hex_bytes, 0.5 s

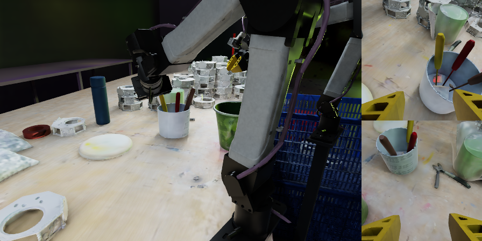R 207 111 901, -80 58 -14, -19 -2 98, 43. L -88 152 680, -9 43 90, 95 -24 21, 43. Camera 342, 0 35 94, 100 0 0

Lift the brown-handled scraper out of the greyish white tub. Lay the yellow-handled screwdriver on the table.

868746AF7AC49A150C8EA66D7F5AC470C82C7D48E6
